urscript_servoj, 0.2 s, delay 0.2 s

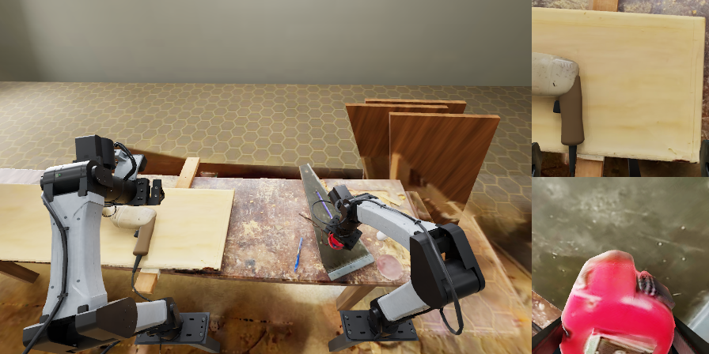R joints 17 89 54 -52 0 60, 252 -232 64, 6 2 -100, -68 -73 -5, 58. L joints 14 76 99 -84 5 11, 270 360 329, 50 3 -87, 3 -100 -2, 98. Camera -113 11 838, 66 1 -75, -1 -100 -2
servoj([0.2965, 1.5457, 0.9412, -0.9025, -0.0013, 1.0458]) # right
rq_move(103) # right
servoj([0.2390, 1.3223, 1.7289, -1.4647, 0.0875, 0.1870]) # left
rq_move(0) # left

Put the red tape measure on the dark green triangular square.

servoj([0.1832, 1.5422, 0.8935, -0.8622, -0.0057, 1.2173]) # right
rq_move(119) # right
